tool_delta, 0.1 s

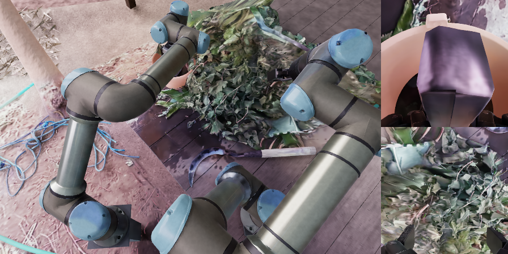R 302 605 498, -3 88 48, -100 -1 -6, 88. L -104 893 823, -18 98 -8, -89 -13 44, 49. Camera 1031, -1 88 47, 100 1 0

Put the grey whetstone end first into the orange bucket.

R495505504500501501500 L500500500500500500523
